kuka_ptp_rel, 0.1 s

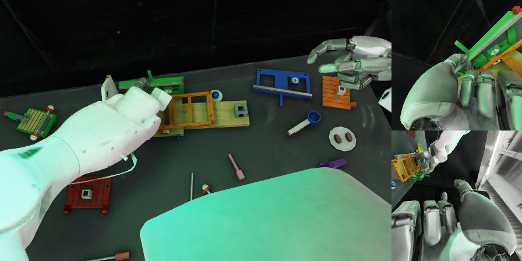R joints 31 -63 71 88 -28 36 -23, 478 -247 312, -7 99 -13, -83 2 56, 37, tips -49 -71 200, -46 -117 200, -25 -78 97, -5 -81 91, 14 -86 82. L joints 87 -22 -28 65 95 -36 20, 637 117 102, 90 -38 -22, -21 8 -98, 6, tips -41 86 190, -42 100 191, -27 76 99, -5 78 94, 13 84 84. Camera 159 60 799, 41 -7 -91, -17 -98 0

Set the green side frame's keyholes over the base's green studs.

R: GRIP(39.7)
L: PTP_REL {A1 -0.28, A2 -0.49, A3 0.15, A4 0.87, A5 0.10, A6 0.86, A7 0.75}
L: GRIP(0.0)
